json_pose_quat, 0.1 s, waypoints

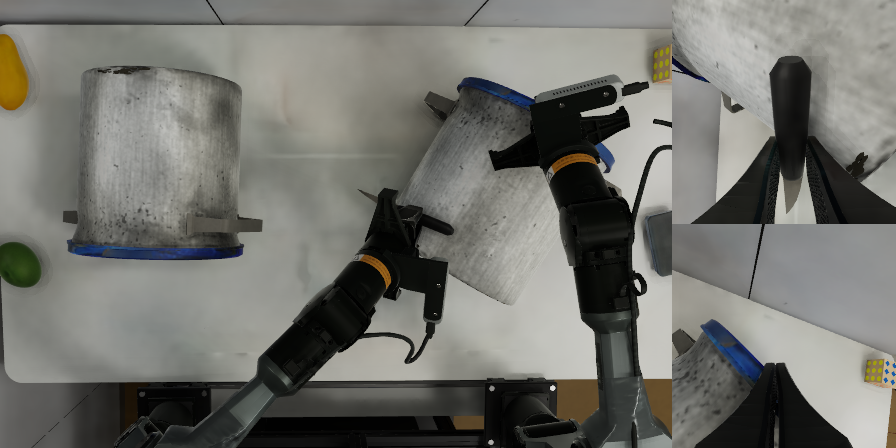R 493 -250 263, 65 0 -76, 30 -92 26, 0. L 343 -87 213, 45 -49 -75, -88 -7 -48, 17. Camera 407 33 1097, -8 -2 -100, -1 -100 2
{"right": {"position": [0.493, -0.250, 0.263], "rotation": [0.072, 0.919, 0.192, 0.338], "gripper": 0.000}, "left": {"position": [0.343, -0.087, 0.213], "rotation": [0.006, 0.640, -0.681, 0.355], "gripper": 0.017}}

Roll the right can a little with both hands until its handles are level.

{"right": {"position": [0.487, -0.256, 0.256], "rotation": [0.071, 0.924, 0.188, 0.324]}, "left": {"position": [0.338, -0.090, 0.207], "rotation": [0.007, 0.643, -0.684, 0.344], "gripper": 0.000}}
